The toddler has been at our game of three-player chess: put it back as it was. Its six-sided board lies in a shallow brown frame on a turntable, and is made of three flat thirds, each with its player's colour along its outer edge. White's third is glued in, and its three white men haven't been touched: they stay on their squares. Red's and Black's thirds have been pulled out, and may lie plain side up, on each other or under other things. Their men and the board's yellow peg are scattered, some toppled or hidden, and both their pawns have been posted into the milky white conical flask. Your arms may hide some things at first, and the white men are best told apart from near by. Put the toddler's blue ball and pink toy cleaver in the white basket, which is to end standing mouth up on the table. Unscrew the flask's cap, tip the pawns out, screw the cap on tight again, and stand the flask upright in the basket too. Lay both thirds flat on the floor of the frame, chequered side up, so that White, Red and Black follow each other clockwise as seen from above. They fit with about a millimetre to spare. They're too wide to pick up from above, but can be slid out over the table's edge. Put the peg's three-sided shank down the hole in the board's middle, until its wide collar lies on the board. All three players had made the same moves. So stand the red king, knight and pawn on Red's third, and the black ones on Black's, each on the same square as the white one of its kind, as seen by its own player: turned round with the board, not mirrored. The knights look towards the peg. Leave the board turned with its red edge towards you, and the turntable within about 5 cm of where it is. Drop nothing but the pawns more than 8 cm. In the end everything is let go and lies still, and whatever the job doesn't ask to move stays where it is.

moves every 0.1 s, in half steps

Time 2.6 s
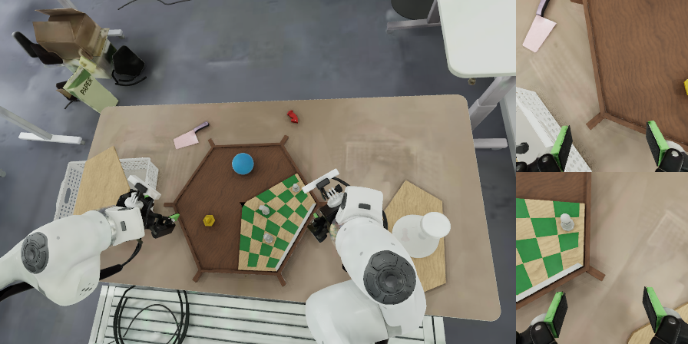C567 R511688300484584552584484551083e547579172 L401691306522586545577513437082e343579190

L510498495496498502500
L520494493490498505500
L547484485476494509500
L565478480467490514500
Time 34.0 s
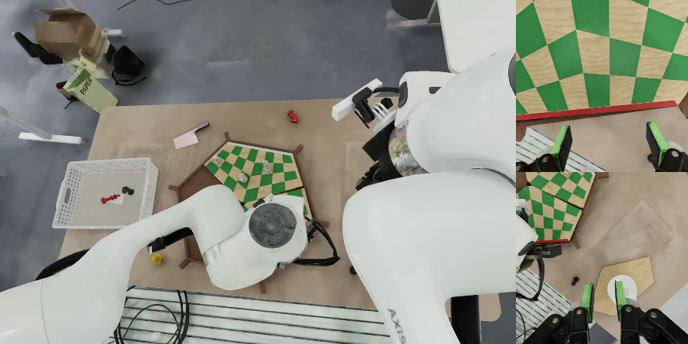C567 R527632298483596520576500565024e549579166 L489699275500600500577500564082e383597225

L541508522500480500500
L517516511500492500500
L498518500
L500512500
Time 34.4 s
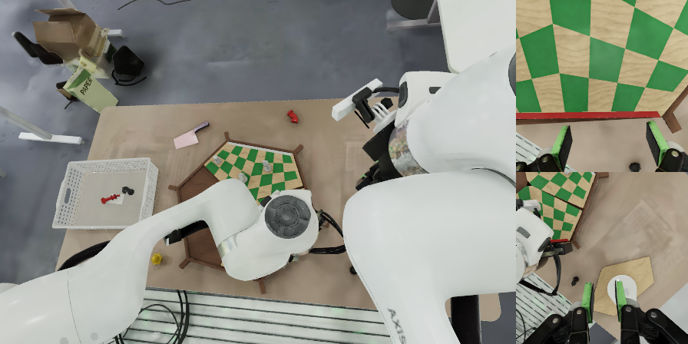C567 R527632298483596520576500565024e549579166 L492703278500600500572500569082e387602228

L498504498
L496498502
L494496504
L494494504
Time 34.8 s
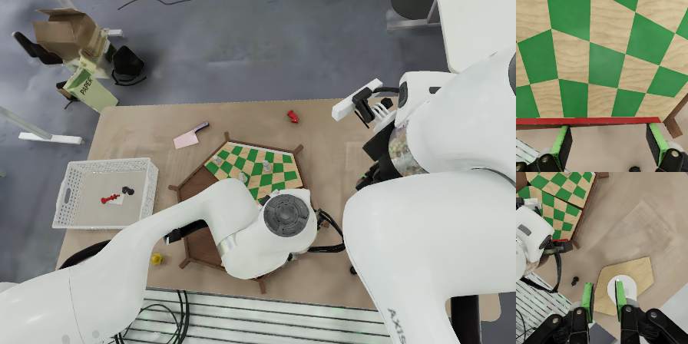C567 R527632298483596520576500565024e549579166 L492704279500600500572500569082e387602228

L492496502
L492496502
L492496502
L492496502
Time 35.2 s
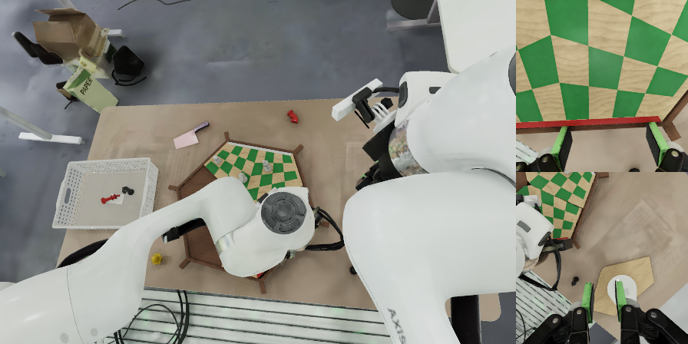C567 R527632298483596520576500565024e549579166 L491704280500600500572500569082e387602228

L492496500
L492496498
L494498498
L494498498
L494498498
L494498498
L496498498
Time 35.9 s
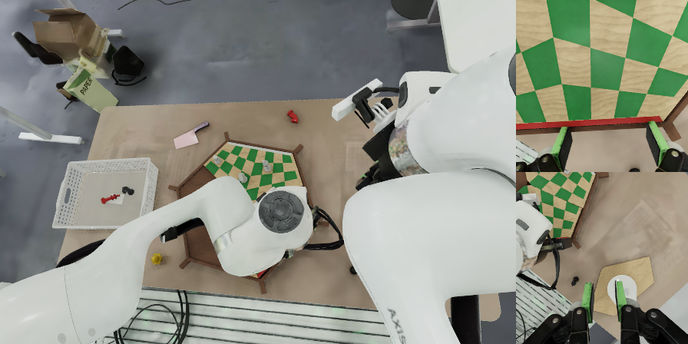C567 R527632298483596520576500565024e549579166 L490703280500600500572499569082e386601228

hold
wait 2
L502492496
L506484492
L510468491
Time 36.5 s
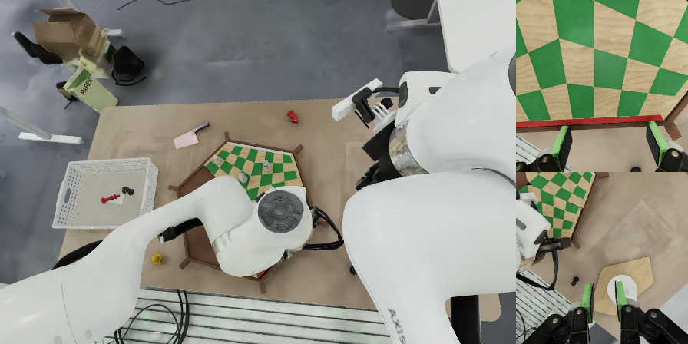C567 R527632298483596520576500565024e549579166 L489702280500600500572500569082e386601228

L514454491
L510458493
L510468493
L510488493
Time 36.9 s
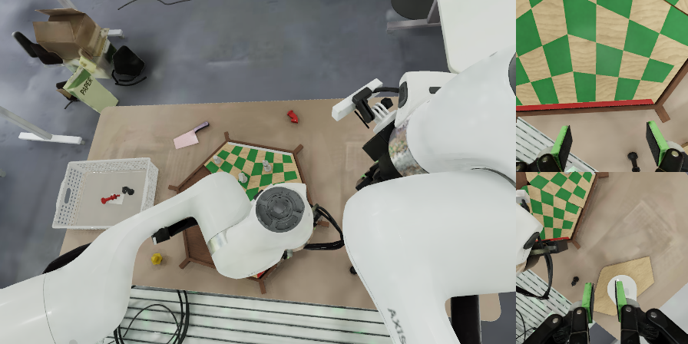C567 R527632298483596520576500565024e549579166 L490695279500600500572500569082e385599226

L510494495
L508498498
L508498498
L508498496
L510498495
L508498498
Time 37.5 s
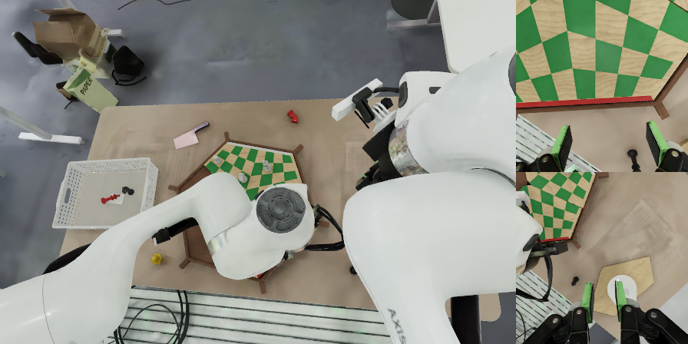C567 R527632298483596520576500565024e549579166 L491694278500600500572500569082e385599226

L504500500
hold
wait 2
L494492498500508500500
L486486495500518500500
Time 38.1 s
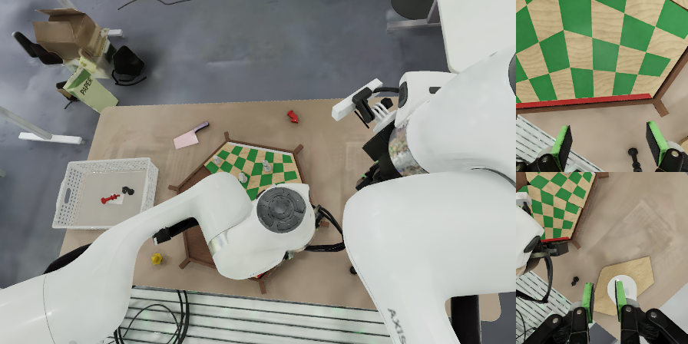C567 R527632298483596520576500565024e549579166 L491693278500600500575500566082e384599226

L461482490498538500500
L445484487498552498500
L435490486496560496500
L437496483498564496500
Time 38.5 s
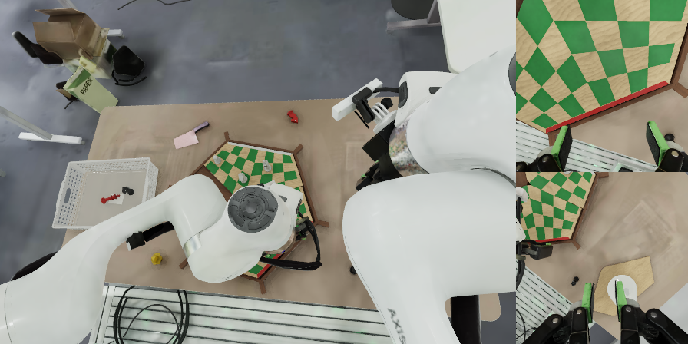C567 R527632298483596520576500565024e549579166 L480691276501600498595500532082e377593222

L437500481498566498500
L437500483500566496500
L435502484500566496500
L433504484500566496500
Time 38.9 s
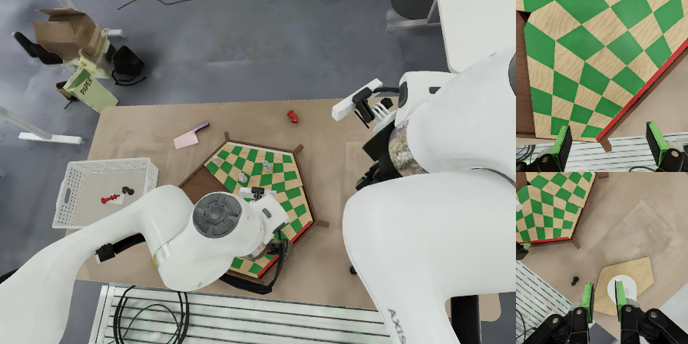C567 R527632298483596520576500565024e549579166 L468691273502600497598498482082e369587216

L435508482500566498500
L435508484502566496500
L433512484502566496500
L433512482502566498500
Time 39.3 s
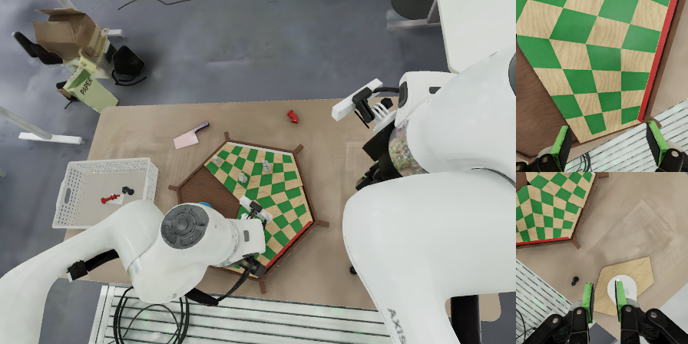C567 R527632298483596520576500565024e549579166 L456692270502600497581497442082e363583209

L437518483502562498500
L441524485502558498500
L455528488502540498500
L472526494500522500500
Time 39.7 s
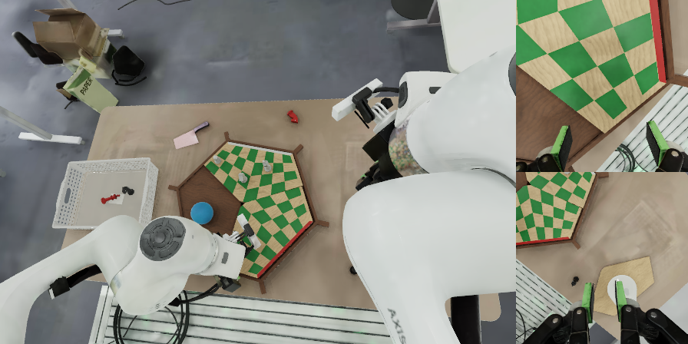C567 R527632298483596520576500565024e549579166 L444698266501600497551497414082e358581202

L492514498500510500500
L496504502
hold
hold
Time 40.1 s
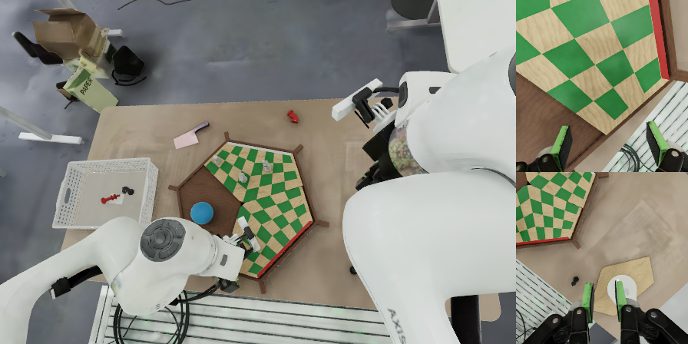C567 R527632298483596520576500565024e549579166 L443699266501600497548497413082e358581202

hold
L498508500
L500516502
L500524502
L502526502
L504516504
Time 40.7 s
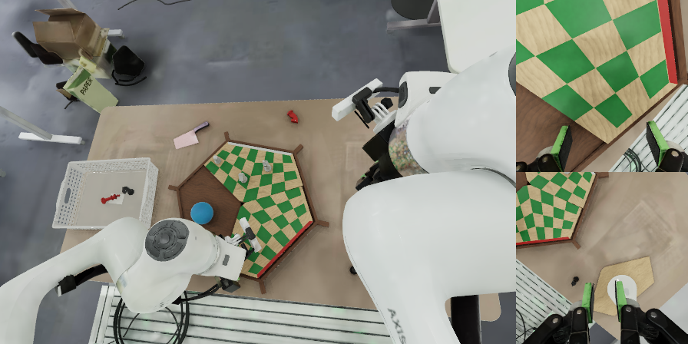C567 R527632298483596520576500565024e549579166 L443703267501600497548497412082e359582205

L508504506
L512500507
L514500507
L510502505
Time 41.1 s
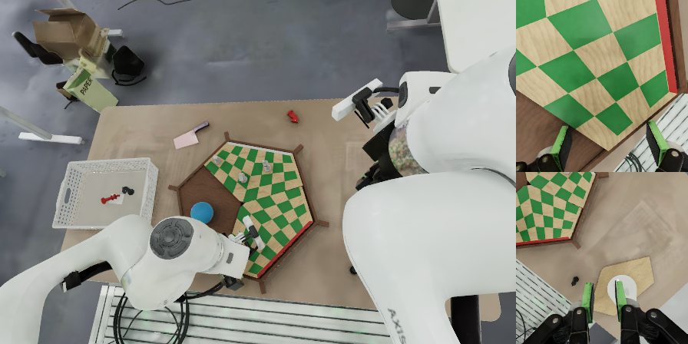C567 R527632298483596520576500565024e549579166 L445703268502600497548497412082e360582206

L508500504
L504500500
L506502500
L506502500
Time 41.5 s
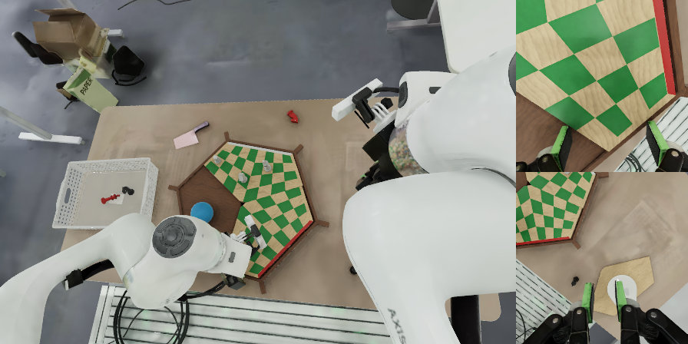C567 R527632298483596520576500565024e549579166 L446703268502600497548497412082e361582207

L506502502
L504502502
hold
hold
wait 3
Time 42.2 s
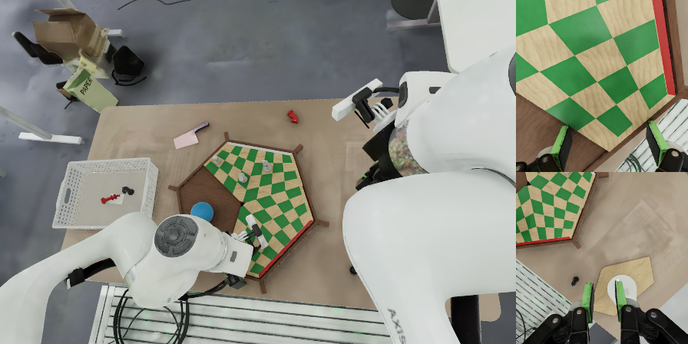C567 R527632298483596520576500565024e549579166 L447703268501600497548497413082e361582208

hold
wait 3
L502500498
hold
L498494496
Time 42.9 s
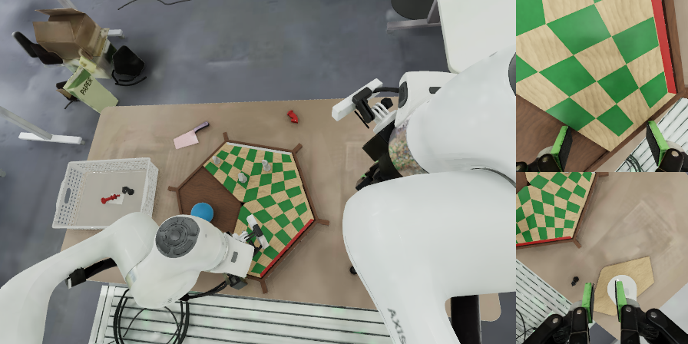C567 R527632298483596520576500565024e549579166 L447703268501600497548497412082e361582207

L492490494
L490462493
L488438495
L468428508
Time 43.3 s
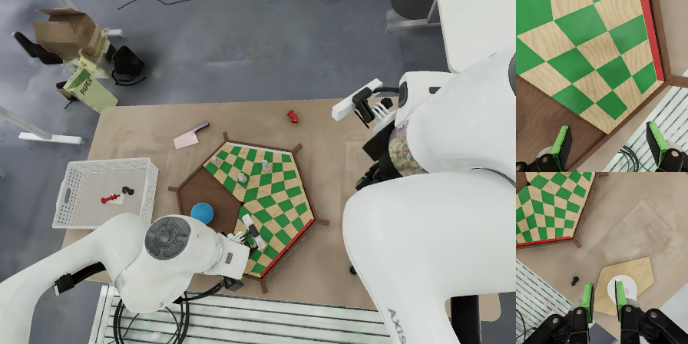C567 R527632298483596520576500565024e549579166 L446695268501600498548497412082e359581203

L451440521498502504500
L416460543496504508460
L399468552495506510460
L381476561495506510460
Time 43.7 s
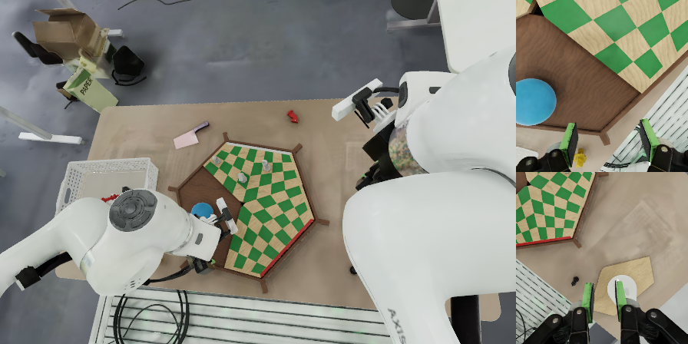C567 R527632298483596520576500565024e549579166 L428688277496600495546498411065e354580199

L383482558497506510469
L387488556497506512478
L387492556497506512487
L385492558497506510500
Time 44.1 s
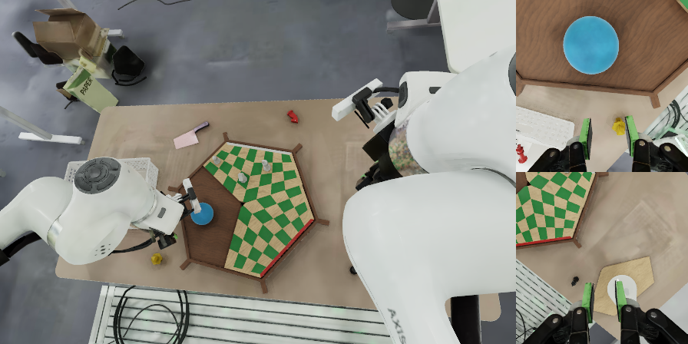C567 R527632298483596520576500565024e549579166 L408686287488599493543499410038e352580199

L385494560497506510500
L387500558495506510500
L387502560495506510500
L387504560495506510500
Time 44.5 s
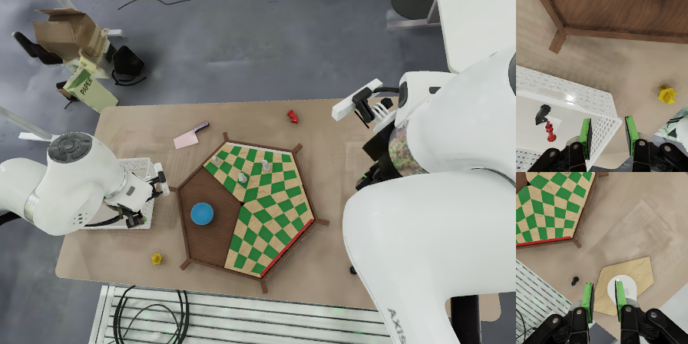C567 R527632298483596520576500565024e549579166 L384686300481598491539499408038e350580204

L385504560497508512500
L389510558497506512500
L389514558497506510500
L393524558496506508500
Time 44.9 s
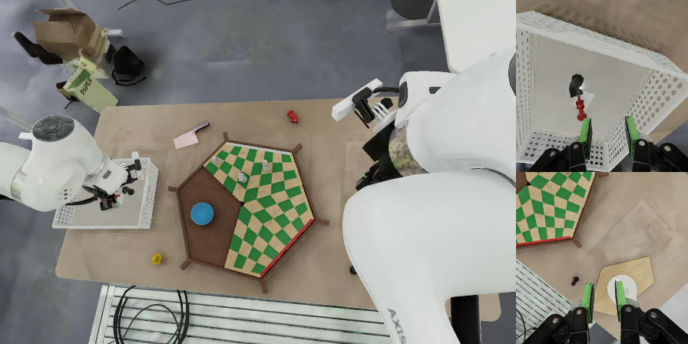C567 R527632298483596520576500565024e549579166 L357690314472595490534500406038e349582213

L401528555496506508500
L436532536498504506500
L465528520498502504500
L490512503
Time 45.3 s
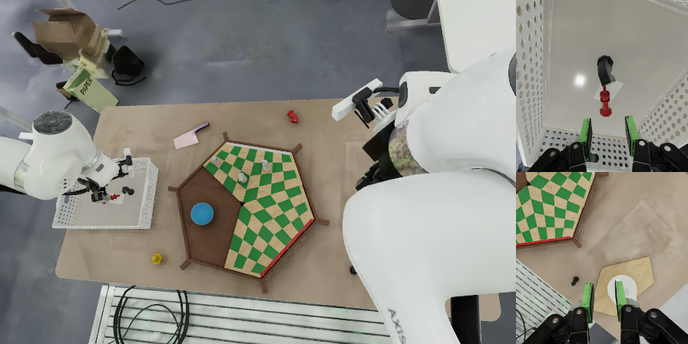C567 R527632298483596520576500565024e549579166 L346696320468594489532500405038e348584220

L496498500
L496494500
L496494498
L496496498
L498496498
L498496498
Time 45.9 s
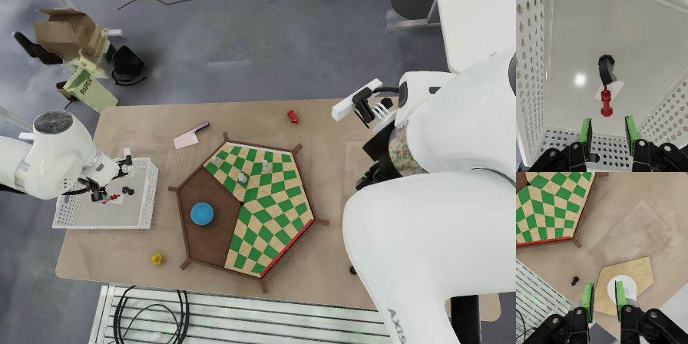C567 R527632298483596520576500565024e549579166 L346696320468594489532500405038e348584221

hold
hold
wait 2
L496516500
L492532498
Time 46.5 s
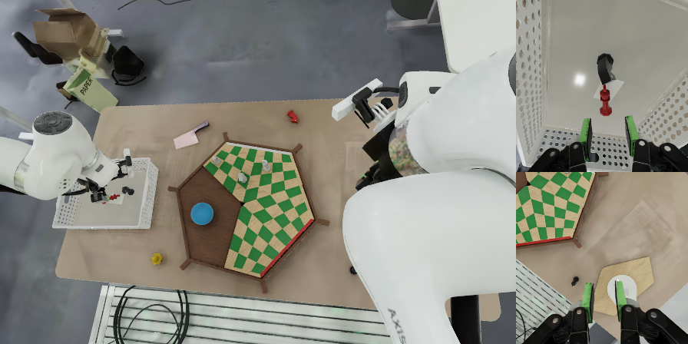C567 R527632298483596520576500565024e549579166 L345696320467594489532500405038e348584221

L488554501
L486564501
L488550501
L492534500
